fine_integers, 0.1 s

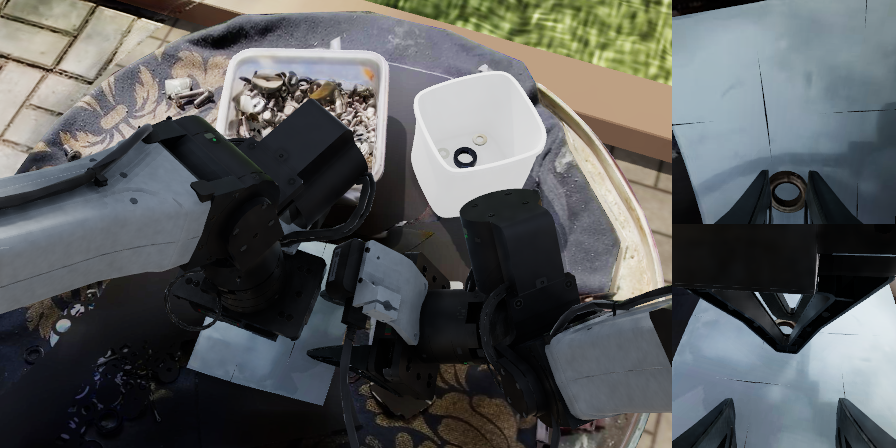R 319 -16 18, 15 87 -46, 99 -12 10, 49. L 330 42 19, 16 -1 -99, -28 -96 -4, 19. Camera 14 -54 699, 51 5 -86, 8 -100 -1
31868,-1638,1761,-16399,-15476,-10961,4932,32951,4242,1934,-30797,4521,-2541,1866

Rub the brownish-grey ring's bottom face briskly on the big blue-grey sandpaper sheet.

32270,-1786,3945,-16641,-15838,-11669,4994,33190,4060,5637,-31227,5375,-4613,1550
